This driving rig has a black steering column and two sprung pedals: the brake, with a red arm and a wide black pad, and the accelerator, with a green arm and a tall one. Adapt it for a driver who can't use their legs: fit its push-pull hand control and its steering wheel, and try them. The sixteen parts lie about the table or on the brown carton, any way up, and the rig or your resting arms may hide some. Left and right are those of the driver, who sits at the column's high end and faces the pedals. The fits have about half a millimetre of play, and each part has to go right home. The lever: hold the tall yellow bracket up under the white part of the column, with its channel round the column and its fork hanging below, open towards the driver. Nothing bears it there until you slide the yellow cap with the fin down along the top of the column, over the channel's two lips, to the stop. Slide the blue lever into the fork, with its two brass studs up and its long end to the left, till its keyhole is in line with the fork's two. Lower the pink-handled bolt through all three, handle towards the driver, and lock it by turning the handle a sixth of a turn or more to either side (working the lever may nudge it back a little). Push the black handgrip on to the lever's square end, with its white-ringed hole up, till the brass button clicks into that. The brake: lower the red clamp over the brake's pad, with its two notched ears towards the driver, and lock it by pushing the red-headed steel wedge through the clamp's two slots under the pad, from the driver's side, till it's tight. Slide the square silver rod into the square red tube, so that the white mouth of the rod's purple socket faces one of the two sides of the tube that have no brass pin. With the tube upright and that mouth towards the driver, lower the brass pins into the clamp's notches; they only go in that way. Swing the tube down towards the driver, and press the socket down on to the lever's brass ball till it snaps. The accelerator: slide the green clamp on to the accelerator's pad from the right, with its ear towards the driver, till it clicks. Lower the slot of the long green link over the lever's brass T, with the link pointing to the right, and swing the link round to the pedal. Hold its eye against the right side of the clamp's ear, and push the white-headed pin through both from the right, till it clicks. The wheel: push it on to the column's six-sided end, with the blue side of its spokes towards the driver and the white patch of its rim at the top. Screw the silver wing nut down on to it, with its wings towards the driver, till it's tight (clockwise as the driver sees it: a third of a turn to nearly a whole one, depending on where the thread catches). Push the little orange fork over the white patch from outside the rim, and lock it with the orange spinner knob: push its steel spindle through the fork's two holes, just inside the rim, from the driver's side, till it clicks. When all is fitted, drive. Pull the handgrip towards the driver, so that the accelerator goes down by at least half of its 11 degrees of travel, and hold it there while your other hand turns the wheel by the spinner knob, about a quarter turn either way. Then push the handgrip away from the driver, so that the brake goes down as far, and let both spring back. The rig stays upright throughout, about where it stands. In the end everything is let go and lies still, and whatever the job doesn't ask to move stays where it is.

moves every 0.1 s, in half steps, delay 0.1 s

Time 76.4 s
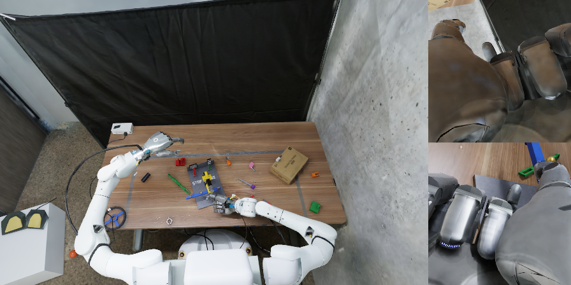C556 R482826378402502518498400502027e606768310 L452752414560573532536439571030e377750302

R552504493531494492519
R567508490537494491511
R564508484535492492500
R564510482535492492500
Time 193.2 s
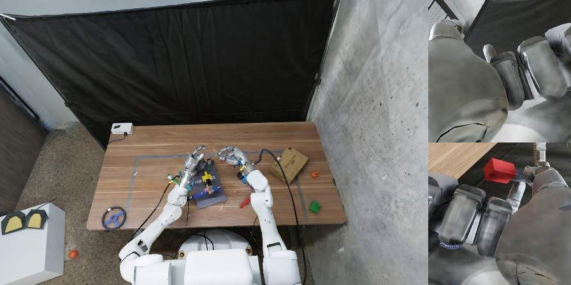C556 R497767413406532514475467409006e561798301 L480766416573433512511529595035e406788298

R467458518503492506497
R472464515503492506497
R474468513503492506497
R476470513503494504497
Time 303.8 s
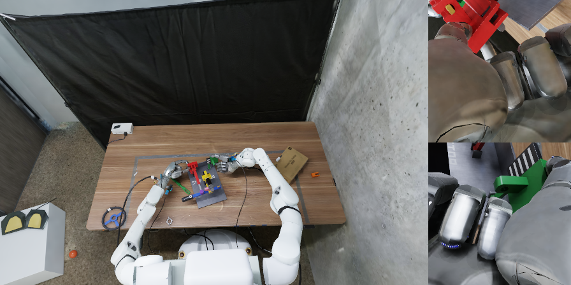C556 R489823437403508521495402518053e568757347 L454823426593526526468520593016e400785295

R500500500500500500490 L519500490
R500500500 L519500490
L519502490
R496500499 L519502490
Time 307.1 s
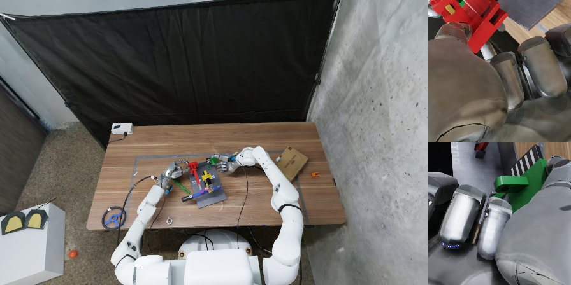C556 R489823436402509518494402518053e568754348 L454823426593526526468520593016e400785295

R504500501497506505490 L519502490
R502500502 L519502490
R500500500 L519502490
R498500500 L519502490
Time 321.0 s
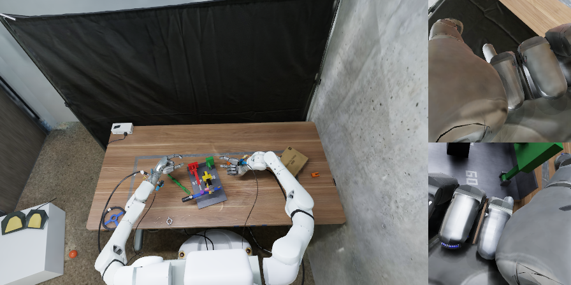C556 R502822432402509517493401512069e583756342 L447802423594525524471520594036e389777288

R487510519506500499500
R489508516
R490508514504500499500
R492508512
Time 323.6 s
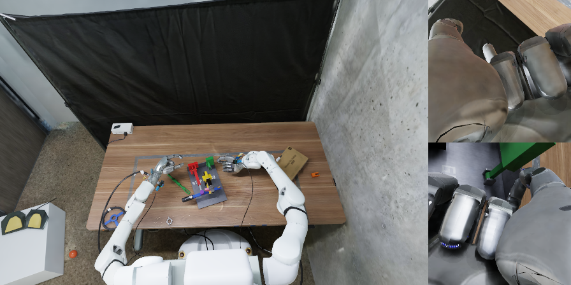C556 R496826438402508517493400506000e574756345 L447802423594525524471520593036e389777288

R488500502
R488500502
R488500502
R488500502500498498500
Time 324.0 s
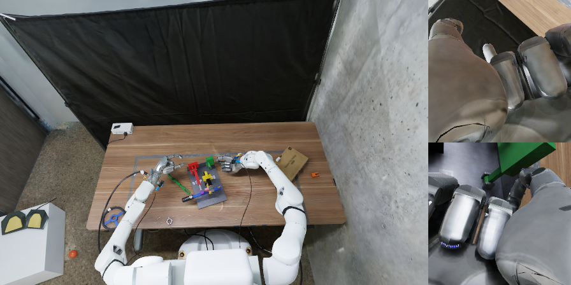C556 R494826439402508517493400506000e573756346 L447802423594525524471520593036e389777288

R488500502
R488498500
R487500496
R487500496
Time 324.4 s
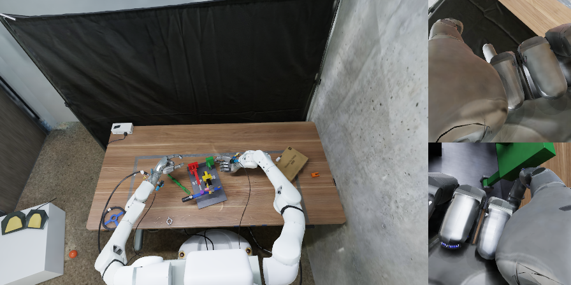C556 R492826439402509517492401506000e571756347 L447802423594525524471520593036e389777288

R485500495
R491500496
R493498495
R493498495
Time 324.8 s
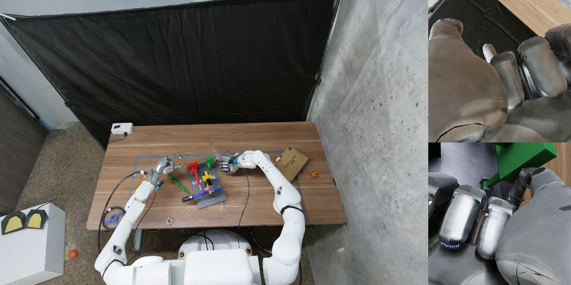C556 R491826439402510517491401505000e571756346 L447802423594525524471520593036e389777288

R493498495
R493498495
R493498495
R493498495
R493498497
R504500501
R515502503
R527500503
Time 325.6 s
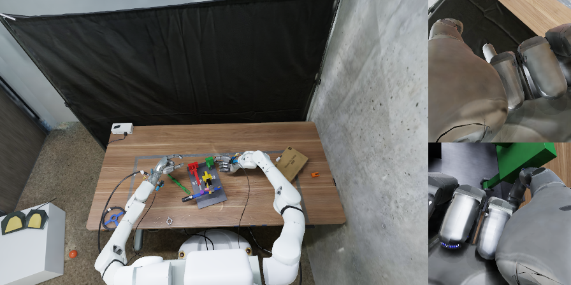C556 R491826438402509517492400506000e571756346 L447802423594525524471520593036e389777288

R533500504
R532500506
R527500503
R525500502
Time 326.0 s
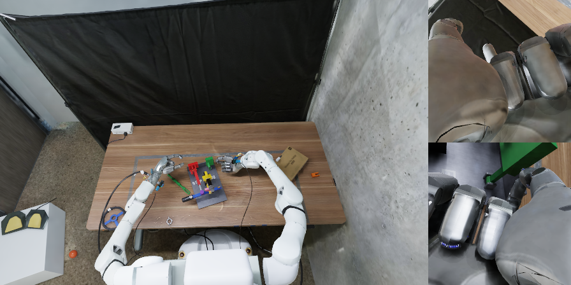C556 R494826438402508516492400506000e573756346 L447802423594525524471520593036e389777288

R527502503
R525502504
R525500504
R523502504
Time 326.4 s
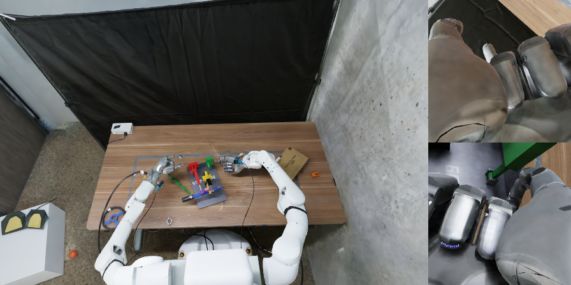C556 R497825437402508516493400506000e575756345 L447802423594525524471520593036e389777288

R517502505
R513502504
R511502504
R511504504
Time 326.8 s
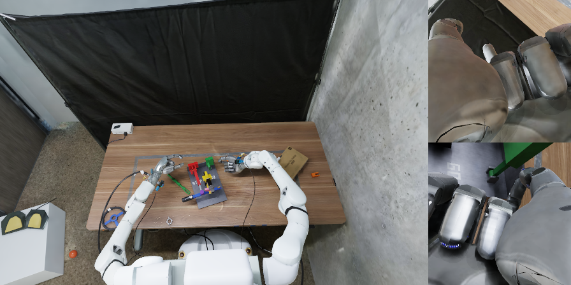C556 R498825437402508516493400506000e576755345 L447802423594525524471520593036e389777288

R511504506
R513504506
R511502506
R505500503
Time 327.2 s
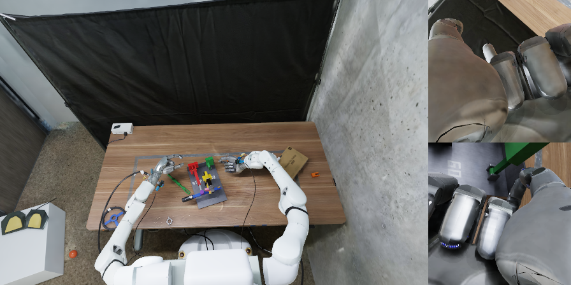C556 R499826437402509516492400506000e576755345 L447802423594525524471520593036e389777288

hold
hold
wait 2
R529498491510500488500 L497508494504510511500
R558496481520498478500 L496516489508518523500
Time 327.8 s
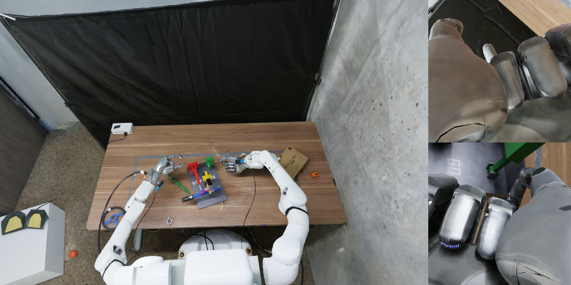C556 R501826438402511517490401504000e578756344 L447803422594526523472519594036e389776289

R551498478517498483500 L491510494508512519500
R542500472516496485500 L491508496510512519500
R551498470519496480500 L496516489511518524500
R549500477515498483500 L493512493508514519500
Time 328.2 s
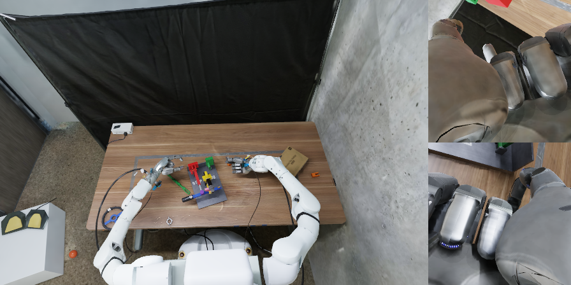C556 R512824435404522518477403491000e591756337 L447806420591539514480510598036e388774291

R546500475517498483500 L491508496508512519500
R554498472520496478500 L492514489509516525500
R548502475515498483500 L494510491508512521500
R544500476517496483500 L493510493508514521500
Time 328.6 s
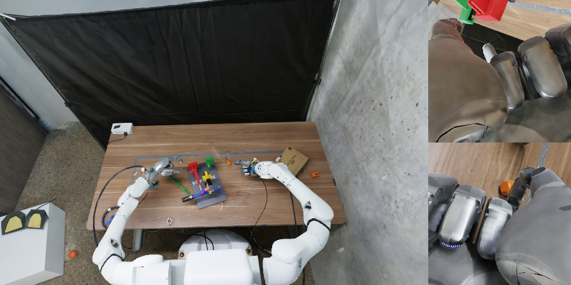C556 R523824431408532521463410478000e601755329 L446809417585552508490503599036e387772294

R554500474522494478500 L494516489511518526500
R545502478515498483500 L493508495508512519500
R538502477513494483500 L493506493508512521500
R545500478520490476500 L496516487509518529500
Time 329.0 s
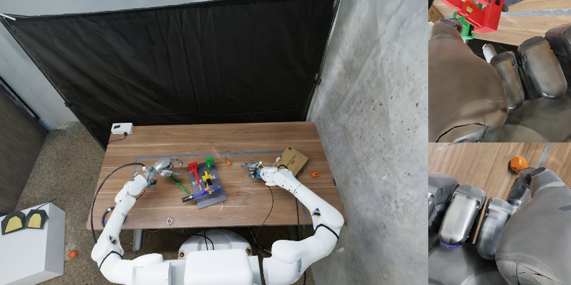C556 R533823428412542523453419466000e608752321 L445812415577564503500496600036e386769297

R561500479526490473500 L495518485512520532500
R555504476524488473500 L494516487512520532500
R554506474522488474500 L493516485512520532500
R554504474524488473500 L495514485512520532500
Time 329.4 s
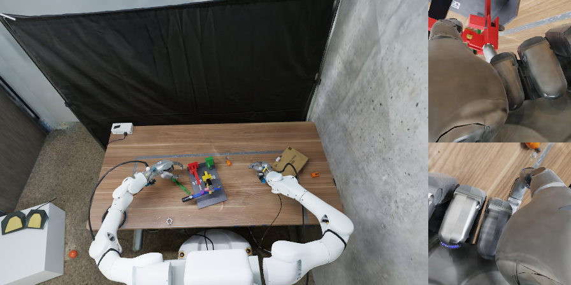C556 R544821425420553526442437449000e614748313 L444817412561579499515491598036e384766299

R552504474524488473500 L497514484512520532500
R550506475522488474500 L499514484514520534500
R543506480519486472500 L499514482514520534500
R538508487517484472500 L499514482512518534500
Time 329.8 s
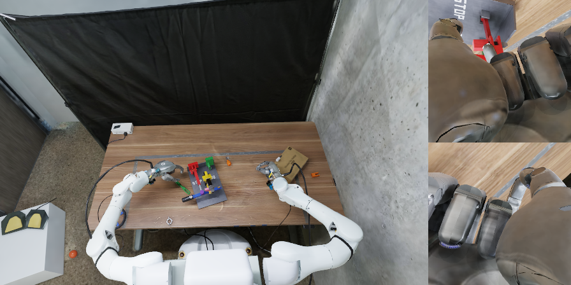C556 R555820422429564530436460434000e618744306 L442821408540592499530488594036e383763300

R533506490517482472500 L499516482512518534500
R533506492517484470500 L501516482512518534500
R533506494517484470500 L499516482512516532500
R531504494517482472500 L499516482514516534500
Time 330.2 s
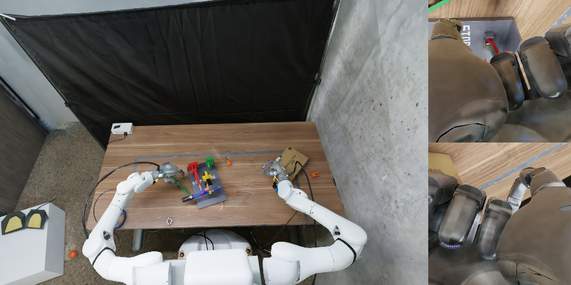C556 R562819422440573532439484422000e620742302 L441825405516599504545489589036e381760298

R536506495517482472500 L498520480514516534500
R538508495517484472500 L502522475512514534500
R523508494509492482500 L503514483508508519500
R521508494505492485500 L505512485507508517500
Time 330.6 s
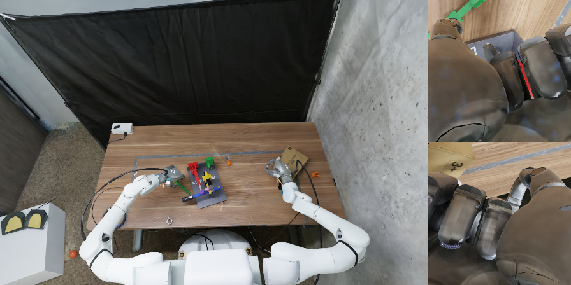C556 R568819422450579536448506415000e621741300 L440829402494599513555492583036e379758296

R520504496507490482500 L496516489508508521500
R524504498507490482500 L503514483508508521500
R516506497504494489500 L502508489504506511500
R514506497502494489500 L502508489504506511500
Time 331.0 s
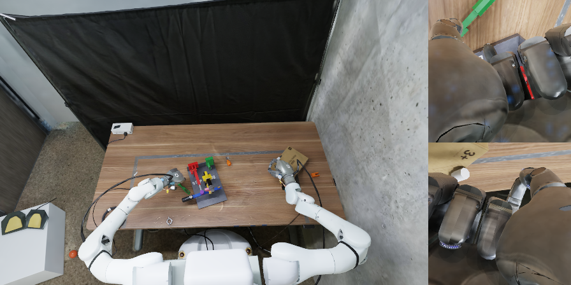C556 R572818422457582537455516412000e621740299 L440831399482597519560495580036e378758295

R516506497503492485500 L497510492507504515500
R520504498505492485500 L502510487507506515500
R520504498505492485500 L501514486507506515500
R513506496502496489500 L500510490504504511500
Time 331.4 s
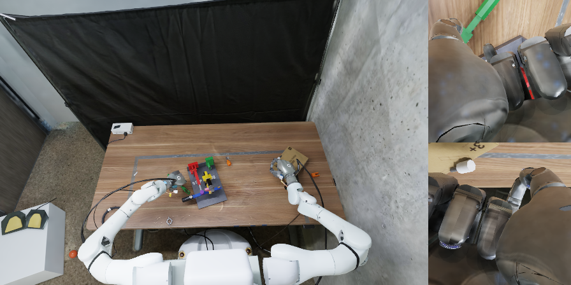C556 R574818422463585538462523411000e621740298 L440833398474593524563498578036e378758294

R508506497 L503506493
R504506497
R502504498
R502504498
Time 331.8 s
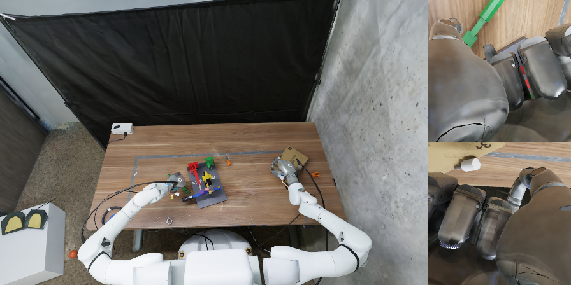C556 R575818422465585538464525410000e621741297 L440834397471592525564499577036e378758293

R502504498
hold
hold
hold
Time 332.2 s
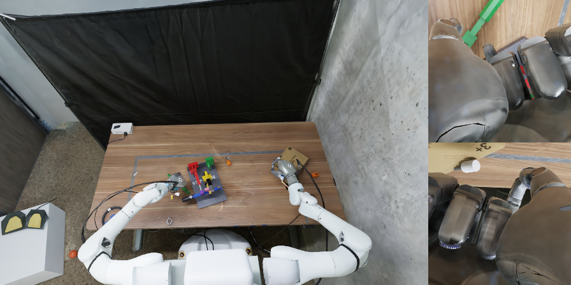C556 R575819421465586538464525410000e621741296 L440834397471592526564499577036e378759293

R514500499504492487500 L499508492507504515500
R526498499509484472500 L497516484514508530500
R535498500512482467500 L509514480508506519500
R532500498511482470500 L511510484
R533500500509482470500
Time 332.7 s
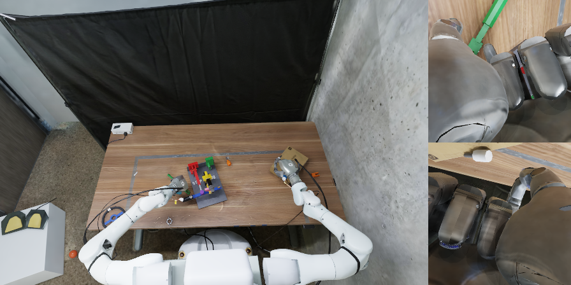C556 R580818422477588541480537409000e622742294 L439836395460586532566503575036e379760292

R531498502511482470500
R525496506510482468500
R518496509508484466500
R513494514506484466500
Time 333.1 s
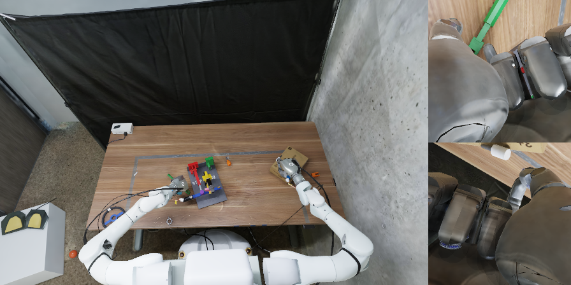C556 R586818422493589545502545411000e622742293 L440836395460586532566503575036e379760292

R510492519506486466500
R508492519506486466500
R505492517506484466500
R507490517506484466500e496520501
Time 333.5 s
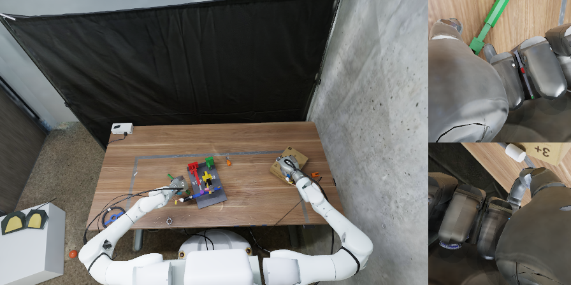C556 R588817425510587548523545414000e621742294 L439836395460586532566503575036e379760292

R507492517506484466500e496522501
R507492517506486468500
R505494517506486466500
R498490523506488466500
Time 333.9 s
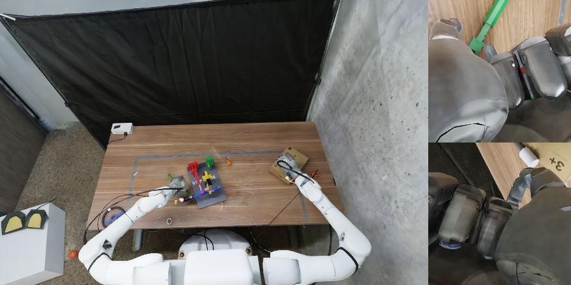C556 R590816428526580554544540419000e621745295 L439836395460586532566503575036e378760292

R494492523504488465500
R488492525504488465500
R486490525504490465500e488532514
R486490525504490465500e486534515 Le503510495
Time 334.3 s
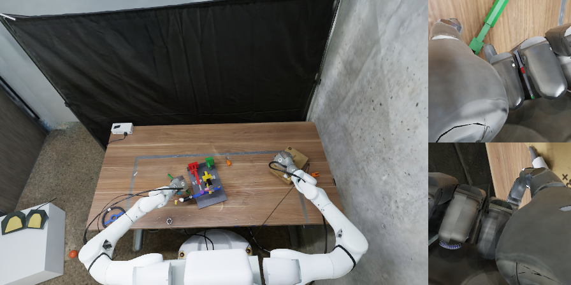C556 R591816432543569558559527424000e619747298 L439836395460586532566503575036e379760292

R486490525506490466500 Le503510495
R488490525504490469500
R486492521504490475500
R487494517502492479500
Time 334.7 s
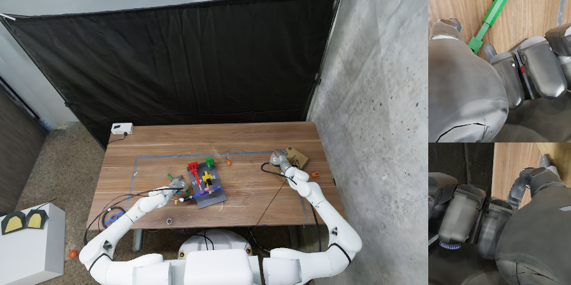C556 R590814437554555563569514429000e617752302 L440836395460586532566503575036e379761292

R490496514502494479500
R488496514502494477500
R489496516502492477500
R488496512501494486500
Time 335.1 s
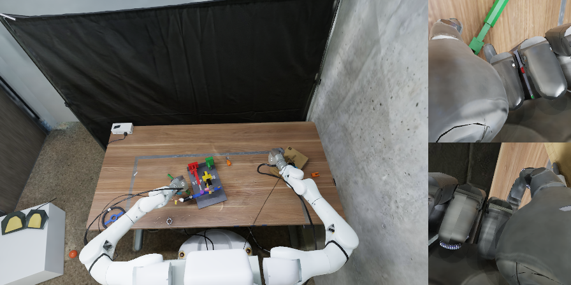C556 R590814440560545567574503432000e616754305 L439836395460586532566503575036e379761292

R493498505e492514503
R496500501e496512499
R496502499
R496502499
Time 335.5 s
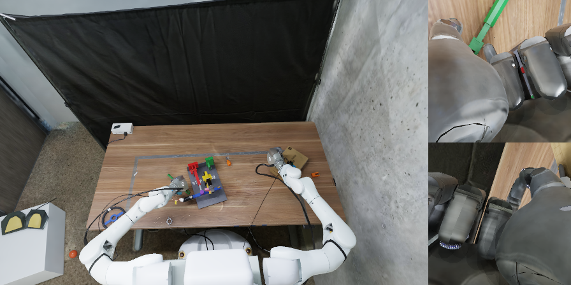C556 R589813441561541568575500434000e615755306 L439836395460586532566503575036e379761292

R496502499
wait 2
L504512524
L506524546
L510528555500500500500
L509522549
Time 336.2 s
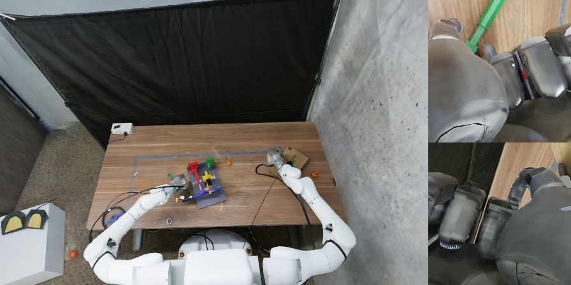C556 R588813441560542568575500434000e615755306 L440839400459586532566504575036e382764295

L509516539498500500500
L501518526
L495518517
L491520508
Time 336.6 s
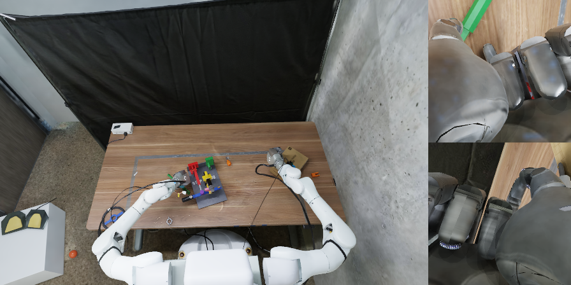C556 R588813441560542568575500434000e615755306 L440843407459586531566504575036e386768301

L495518505
L496512503
L496510503
L496510503
